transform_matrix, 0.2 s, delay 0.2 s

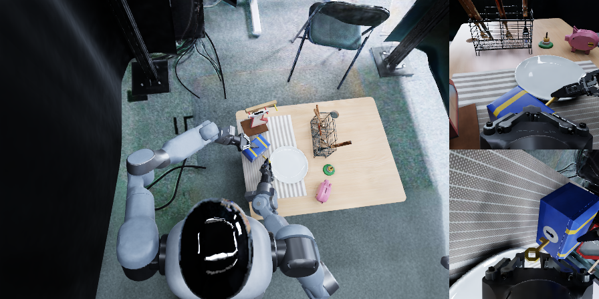R 408 -257 45, 82 -23 -53, 57 47 67, 23. L 473 -200 80, -7 -82 -57, -100 9 0, 0. Camera 33 -9 1393, 31 -2 -95, -2 -100 1
right matrix: -0.096 0.571 0.815 0.408 0.849 0.474 -0.232 -0.257 -0.519 0.670 -0.531 0.045; gripper: 0.023
left matrix: -0.051 -0.996 -0.071 0.473 -0.565 0.088 -0.820 -0.200 0.823 -0.002 -0.568 0.080; gripper: 0.000

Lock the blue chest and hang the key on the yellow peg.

right matrix: -0.328 0.299 0.896 0.402 0.668 0.744 -0.004 -0.263 -0.668 0.597 -0.444 0.098; gripper: 0.000
left matrix: -0.047 -0.996 -0.071 0.475 -0.574 0.085 -0.815 -0.165 0.818 0.002 -0.576 0.107
